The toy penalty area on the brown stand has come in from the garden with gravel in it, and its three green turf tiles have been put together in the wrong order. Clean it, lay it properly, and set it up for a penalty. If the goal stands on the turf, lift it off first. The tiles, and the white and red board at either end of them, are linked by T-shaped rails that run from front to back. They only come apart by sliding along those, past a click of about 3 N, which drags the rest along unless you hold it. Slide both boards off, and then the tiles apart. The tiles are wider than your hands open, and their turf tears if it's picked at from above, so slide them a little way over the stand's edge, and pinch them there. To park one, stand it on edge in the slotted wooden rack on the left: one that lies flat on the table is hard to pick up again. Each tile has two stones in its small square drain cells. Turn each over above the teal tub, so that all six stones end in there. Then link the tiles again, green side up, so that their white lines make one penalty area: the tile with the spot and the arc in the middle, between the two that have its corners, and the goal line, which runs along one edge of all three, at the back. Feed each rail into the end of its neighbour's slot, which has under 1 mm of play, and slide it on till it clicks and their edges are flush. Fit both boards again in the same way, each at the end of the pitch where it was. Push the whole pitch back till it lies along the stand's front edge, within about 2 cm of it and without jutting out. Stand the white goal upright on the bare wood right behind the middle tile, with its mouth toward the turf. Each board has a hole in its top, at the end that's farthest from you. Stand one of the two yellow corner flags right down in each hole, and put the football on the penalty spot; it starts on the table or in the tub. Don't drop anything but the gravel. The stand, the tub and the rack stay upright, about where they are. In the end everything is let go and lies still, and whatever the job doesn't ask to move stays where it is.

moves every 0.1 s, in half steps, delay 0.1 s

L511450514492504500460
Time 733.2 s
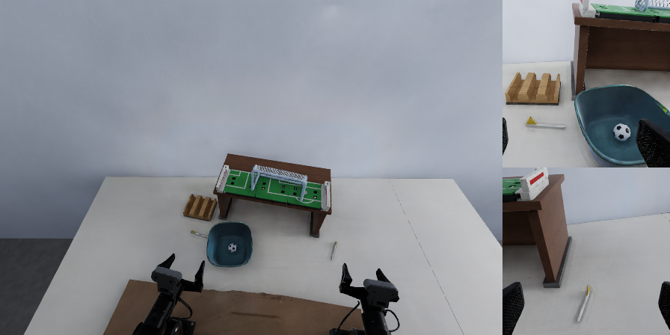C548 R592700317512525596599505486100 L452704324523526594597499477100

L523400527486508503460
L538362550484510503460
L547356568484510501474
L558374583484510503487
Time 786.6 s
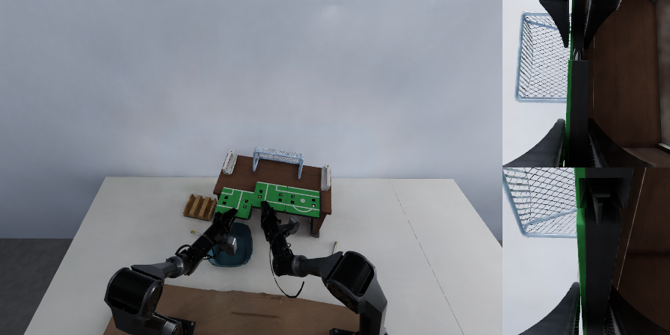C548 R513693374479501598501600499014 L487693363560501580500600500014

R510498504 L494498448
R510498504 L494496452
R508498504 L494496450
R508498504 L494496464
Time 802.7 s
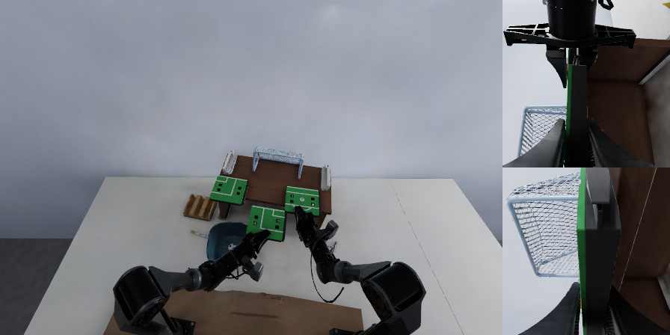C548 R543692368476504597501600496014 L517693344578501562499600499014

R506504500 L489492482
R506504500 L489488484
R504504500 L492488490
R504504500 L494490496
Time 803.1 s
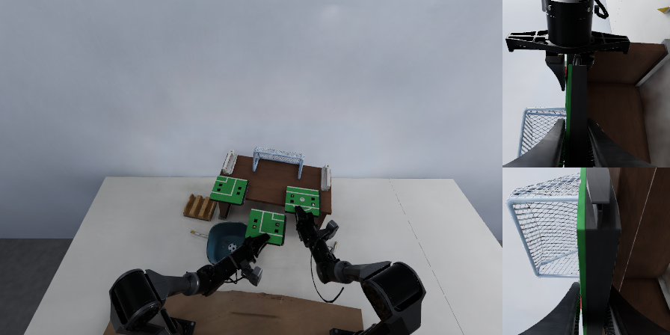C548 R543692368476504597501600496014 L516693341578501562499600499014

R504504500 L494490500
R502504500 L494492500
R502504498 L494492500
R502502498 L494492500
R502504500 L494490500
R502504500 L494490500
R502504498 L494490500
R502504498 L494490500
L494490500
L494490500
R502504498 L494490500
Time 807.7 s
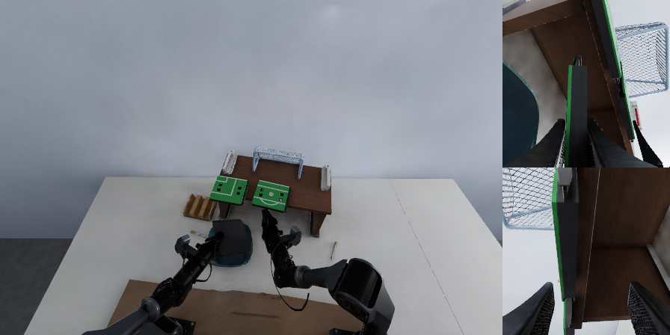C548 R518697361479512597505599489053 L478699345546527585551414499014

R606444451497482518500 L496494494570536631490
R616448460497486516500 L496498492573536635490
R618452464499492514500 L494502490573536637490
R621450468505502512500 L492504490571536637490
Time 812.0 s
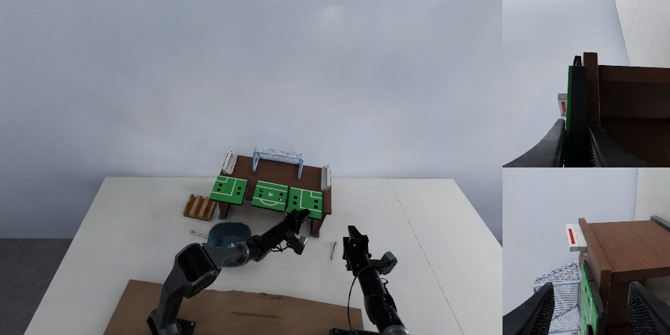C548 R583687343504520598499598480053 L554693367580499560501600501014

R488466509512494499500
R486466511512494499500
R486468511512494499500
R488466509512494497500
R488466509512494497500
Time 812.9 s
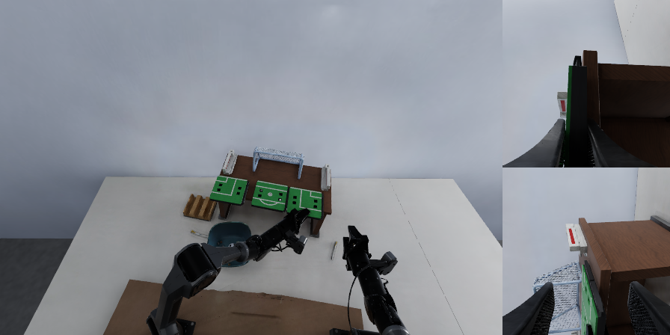C548 R583686343504519598499598481053 L554693367580500560500600500014

R486468509510494500500
R486468509510494500500
R488468509510494500500 L500502498500500500540
R488468511512496499500 L500500500500500500540
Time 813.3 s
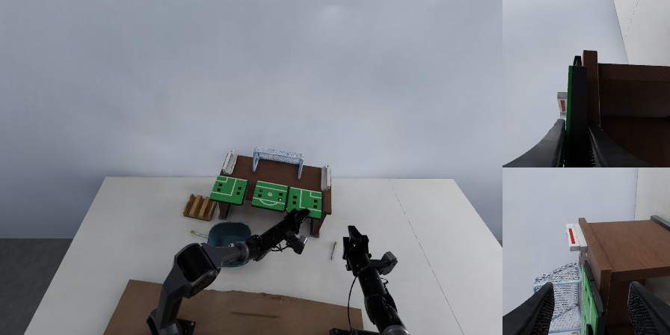C548 R582687343504520598499598480053 L554693367580500560500600500022

R488466511512496499500 L502500498500500500532
R488466509512496497500 L504498494500502498512
R488468509510494500500 L506496492
R488468509510494500500 L506496492
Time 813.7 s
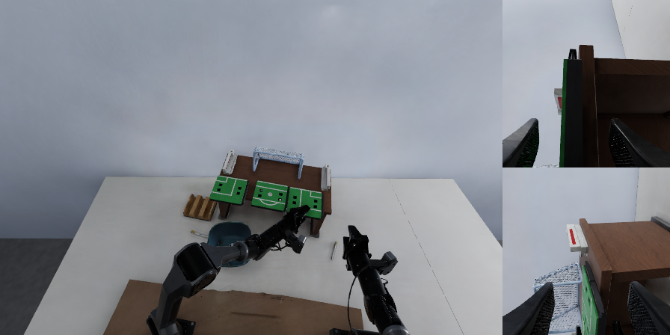C548 R583686343504519598500598481053 L553694368579501561498600500054

R486468509510494500500 L506496492
R488468509510494498500 L506494492
R490468508512496497500 L477496485500496496500
R488466511512496499500 L447496479500490496500
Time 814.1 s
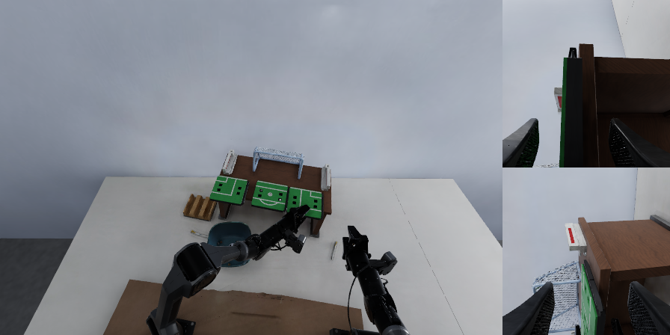C548 R582687343504520598500598480053 L552694368579502561498600500054

R488466511512494499500 L431494477502488496500
R488466509512494499500 L423488488504484494500
R486468509512494499500 L418484498504482492500
R488466509512494499500 L420486504504482492500
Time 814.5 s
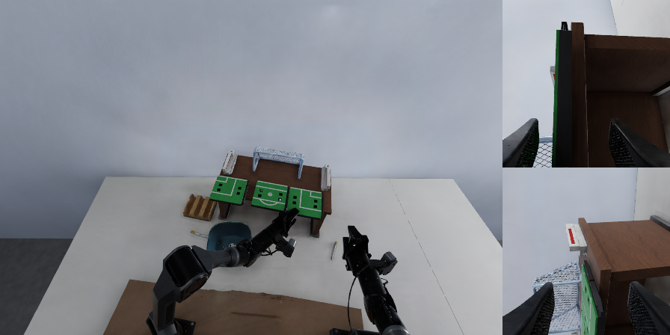C548 R582687343504520598499598480053 L539695366574503568497600499054

R488466511512494499500 L428486511504484494500
R488466511512494499500 L439486517504486494500
R488466511512494499500 L451486516504488494500
R488466509512494499500 L459486514504492494500
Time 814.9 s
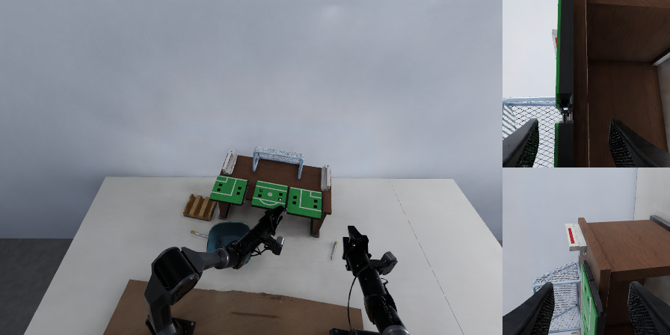C548 R582687343504520598499598480053 L527695369567503575497600499054

R488466509512494499500 L476486507504496494500
R488466511512494499500 L482486505504496494500
R488466511512494499500 L488486503504498494500
R488466511512496499500 L488488503504498494500
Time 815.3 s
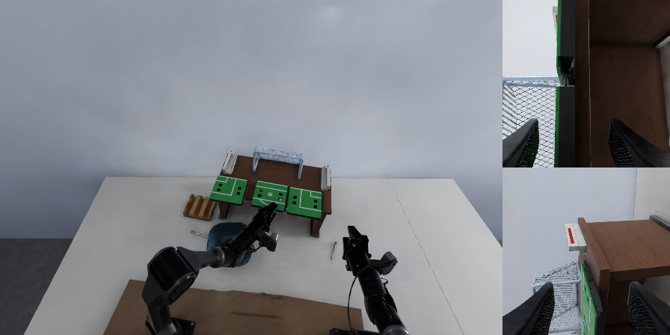C548 R582687343504520598499598480053 L523695371564502577497600499054

R488466511512496499500 L488488503504498494500
R488466511512496497500 L490488502504498494500
R488466509512494499500 L490486502502500494500
R488468509512494499500 L490486502502500494500
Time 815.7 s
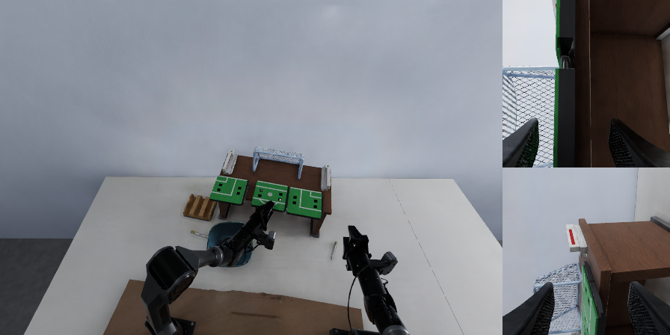C548 R583687343504519598499598481053 L520695373562502578497600499054

R486468509510494500500 L494488498502500494500
R486466509512494497500 L502492494
R488466509512494497500 L506492490
R488466511512494499500 L508492490502504496500
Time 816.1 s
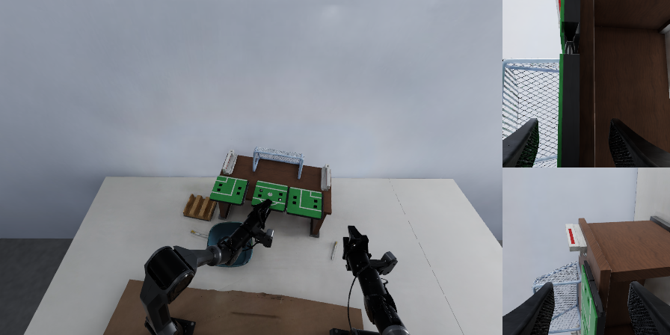C548 R583687343504520598500598480053 L519694374561502579498600499054

R488466509512494499500 L508492490502504496500
R488466509512494499500 L508492492502504496500
R488466511512494499500 L506492492502502496500
R488466511512494499500 L506492492502502496500
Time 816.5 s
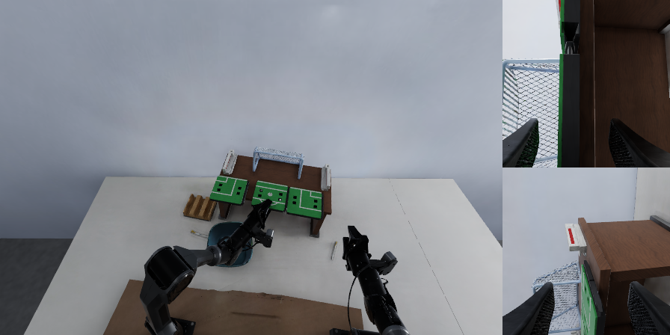C548 R582687343504520598499598480053 L519694374561502579498600500054

R488466511512494499500 L506492492502502496500
R488466509512494499500 L508492490502504496500
R488464509512494499500 L508492490502504496500
R488466511512496499500 L508492490502504496500
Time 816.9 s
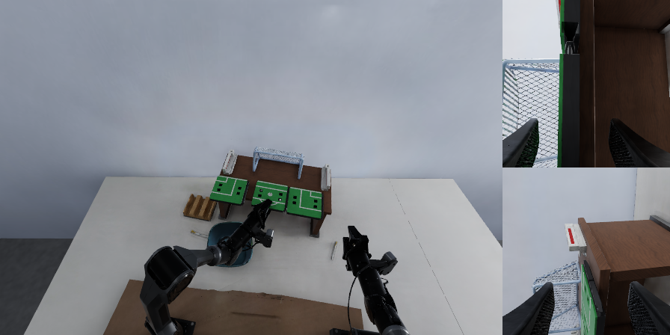C548 R582687342504520598499598480053 L519694374561502579498600500054

R488466511512496499500 L506492492502502494500
R488466511512496497500 L506492492
R488466509512494499500 L506492492
R488466509512494499500 L508492492
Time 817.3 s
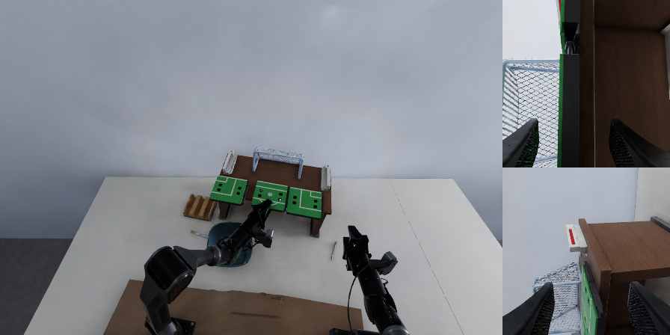C548 R583687343504519598500598481053 L519694374561502579498600500054

R486468509510494500500 L508492494
R486468509512494499500 L506492494
R488466511512494499500 L506492494
R488466511512494499500 L506492494
R488466509512494499500 L506492494
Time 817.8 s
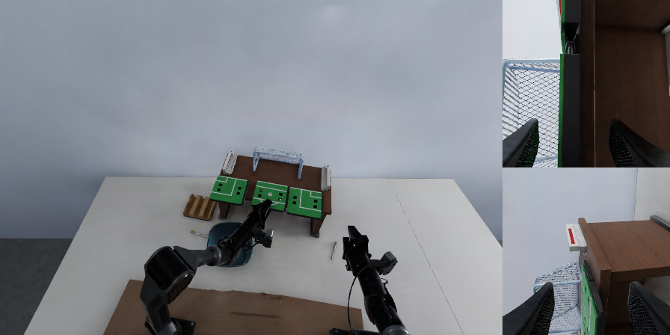C548 R582687343504520598499598480053 L519694374561502579498600500054

R488466509512494499500 L506492494
R488466511512494499500 L506492494
R488466511512494499500 L504494496
R488466511512494497500 L504496496
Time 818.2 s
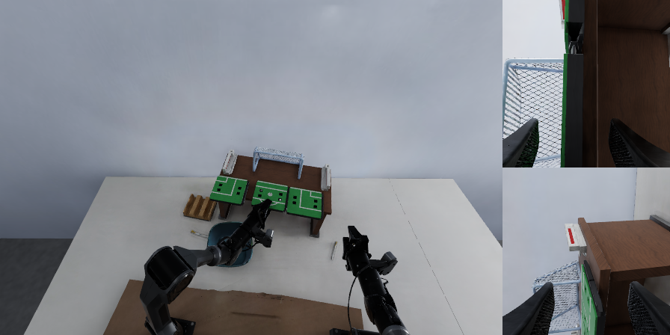C548 R582687343504520598499598480053 L519693374561500579499600500054

R488466511512494497500 L504500496
R488466511512494497500 L504500496
R488466511512494497500 L504500496
R488464511512494497500 L510500502
R488464511512494497500 L514498509
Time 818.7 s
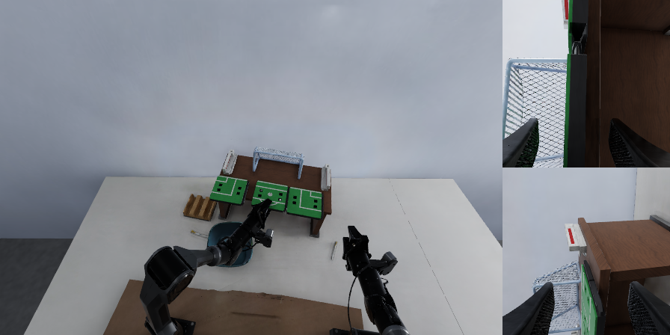C548 R582686343504519598499598481053 L519693374561500579500600500054

R488470509510496500500 L514498507
R490472508510496500500 L512502505
R492472508510496500500 L508508504498502502460
R492472506510496500500 L508510502498502502460
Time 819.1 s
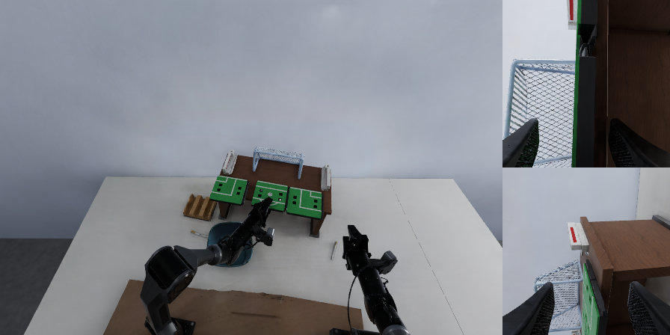C548 R582686343503519598500598481053 L520692375561498579501600501030

R490474506510496502500 L508508502498502502461
R492474506508496500500 L506508504498502502480
R492474506508496500500 L506504502498500502488
R492476506508498500500 L506500502500500502487
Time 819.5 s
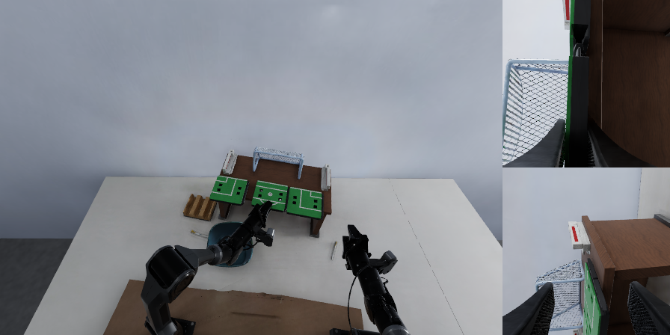C548 R582686343503518598500598481053 L520693375561499579501600500014

R492474506508498500500 L506500502500500502487
R494474506508498500500 L506500502
R494476506508498502500 L506500502
R492476506508496502500 L500478490
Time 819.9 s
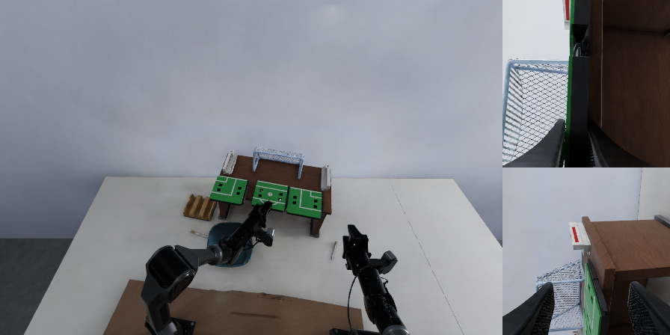C548 R582686343503518598500598482053 L520693375561499579501600500014

R492476506508496502500 L491454478
R492476506508496502500 L481452433
R492476506508496500500 L473456395504502498490
R492476506508496500500 L458476372
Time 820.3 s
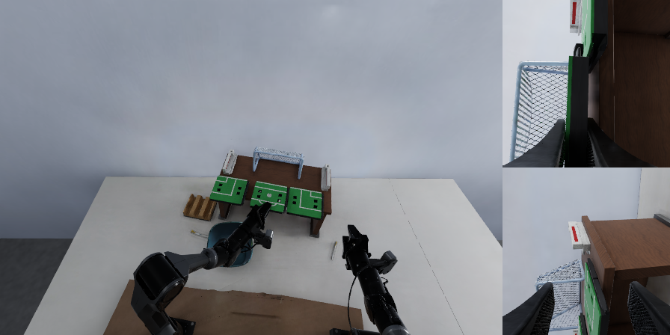C548 R582686343503518598500598482053 L517688365562501578500600499014

R492474506508498500500 L444488369502500498490
R492474506508498500500 L422494378489504486490
R494476506508498500500 L409500388479506475490
R494476506508498500500 L405516430458502460490
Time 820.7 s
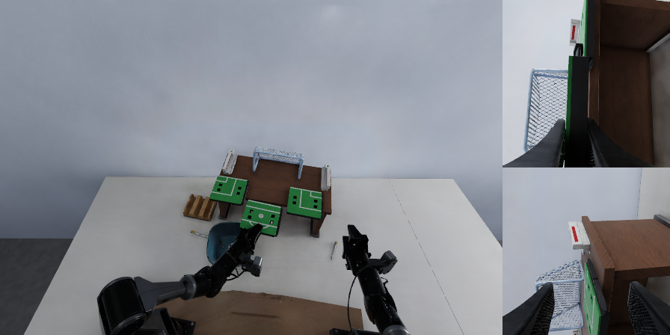C548 R582686343503518598500598482053 L505687344564502577504600494014

R492476506508496500500 L406534468442494451490
R492476506508496500500 L408544506431482445490
R492476506508496502500 L409548526429474443490
R492476506508496502500 L410548534429466441490
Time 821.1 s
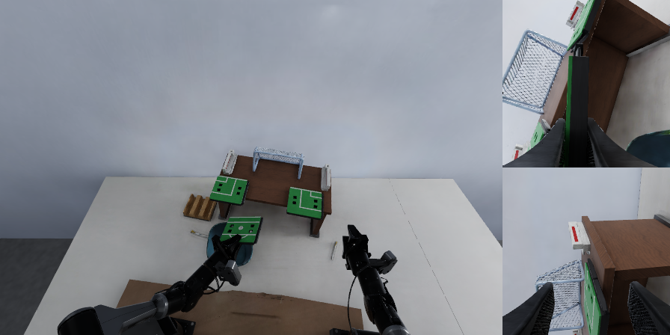C548 R582686343503518598500598481053 L487696342557514581539582459014

R492476506508496500500 L411548532431462439490
R492474506508498500500 L431538523432462427490
R492474508508498500500 L451526516434464415490
R494476506508498500500 L477510511435466399490
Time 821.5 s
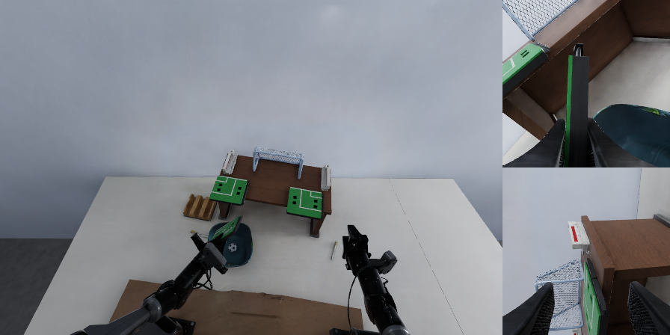C548 R582686343503518598501598482053 L477703344547525585572545447014

R494476506508498502500 L490500510437466387490
R492476506508496502500 L500494508436468381490
R492476506508496502500 L502492510436466379490
R441472521510480506500 L503492512436466379490
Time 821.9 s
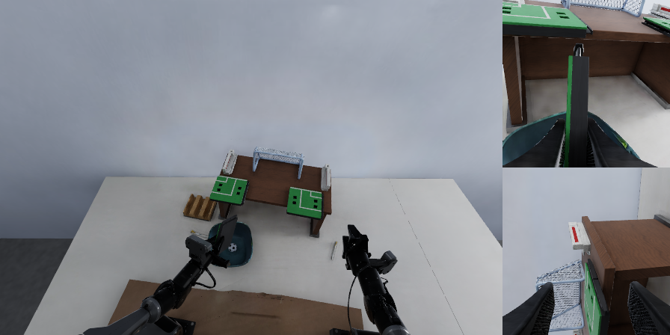C548 R582686343503518598500598482053 L477703344546527585588473461014

R390468535512464507500 L505492512438466379490
R354464543514458509500 L505490514438466377490
R348466543514460509500 L507488514438466377490
R350468543514468507500 L507484512460476416490
